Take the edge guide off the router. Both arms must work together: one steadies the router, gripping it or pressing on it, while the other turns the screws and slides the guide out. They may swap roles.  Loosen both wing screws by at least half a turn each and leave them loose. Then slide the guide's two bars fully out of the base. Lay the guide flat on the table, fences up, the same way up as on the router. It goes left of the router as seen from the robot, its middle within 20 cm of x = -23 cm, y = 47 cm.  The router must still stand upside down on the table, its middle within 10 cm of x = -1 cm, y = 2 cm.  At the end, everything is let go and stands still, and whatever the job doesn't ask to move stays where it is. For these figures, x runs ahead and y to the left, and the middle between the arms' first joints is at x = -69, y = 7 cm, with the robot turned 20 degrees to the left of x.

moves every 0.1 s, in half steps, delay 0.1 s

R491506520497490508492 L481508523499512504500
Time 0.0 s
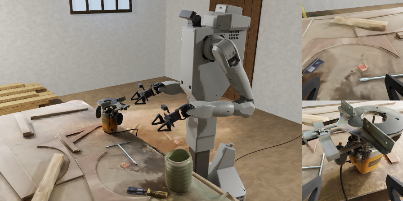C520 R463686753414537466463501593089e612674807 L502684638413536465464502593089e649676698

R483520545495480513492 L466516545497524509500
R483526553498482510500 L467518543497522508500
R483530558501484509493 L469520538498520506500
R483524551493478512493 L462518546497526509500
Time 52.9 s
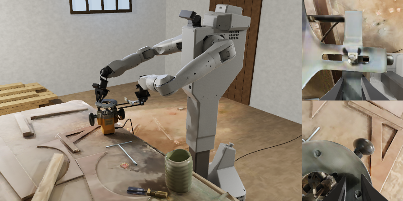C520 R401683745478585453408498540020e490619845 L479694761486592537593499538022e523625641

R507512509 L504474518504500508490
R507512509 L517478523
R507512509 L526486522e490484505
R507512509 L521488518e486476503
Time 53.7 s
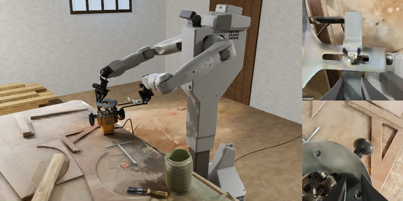C520 R401683745478585453408498540020e490619845 L484692764484592537592500538022e521622641

R507512509 L510488514e488480504
R507512511 L500484511
R507512511 L491478512
R507514509 L492482510
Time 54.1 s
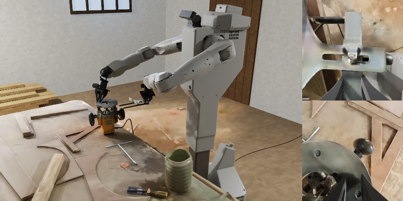C520 R401683745478585453408498540020e490619845 L486693764486592537593499538022e520621641

R507512509 L494484511
R507512509 L494484511
R507512509 L495486509
R507512509 L500492506
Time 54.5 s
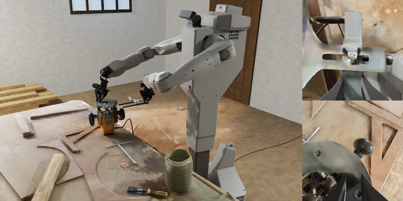C520 R401683745478585453408498540020e490619845 L485691765485591538593500538022e520621641

R507512511 L501498503
R507512509
R507512509
R507512509
R511496517 L514500473500492500490
R512480526501502498500 L528500446500486500490
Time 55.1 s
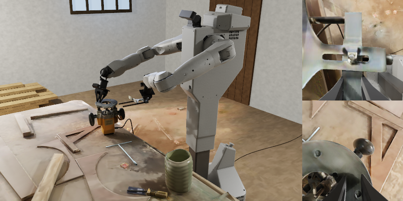C520 R401683745477585453409498540020e490619845 L486690766483591538592501538022e521621640

R513468528 L541504428501484498490
R503468527 L527516439497488497490
R500460530495504502500 L523510444497486497490
R505454538492508504500 L526502441501484498490e536500449
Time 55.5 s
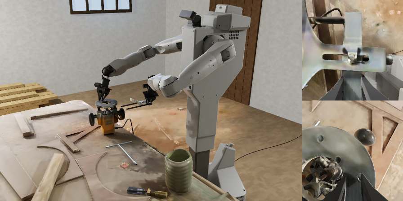C520 R404682750478586455409499542020e493616851 L491691754479591535588502548022e529624629

R509448546490508503500e527460553 L541500434503484497490e549500437
R500464540495506502500e518464539 L526508446499490497490
R497460550496508505500 L511512442496484500490
R497446554490510509500 L510512438498480499490
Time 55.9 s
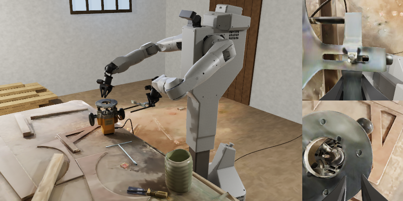C520 R407679759476586454411501546020e498612858 L496691745477591535584501555022e536625622

R510444555487510506500 L524512434501478496490
R511454574492512505500 L518524421500476496490
R507458579493512508500 L506528419498472499490
R512458572492512505500 L504524425498472499490e577530460
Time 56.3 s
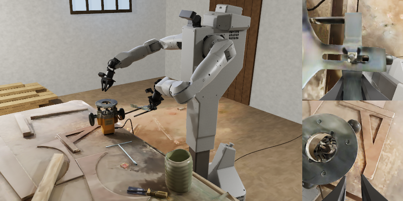C520 R409669771468580450416500553020e505606867 L498694731470591530573501569022e547628613

R508468541495506502500 L508524426501472498490e580534463
R497476514 L513528424501472496490
R495482492 L519534426498476495490
R497482486 L509526424499474497490
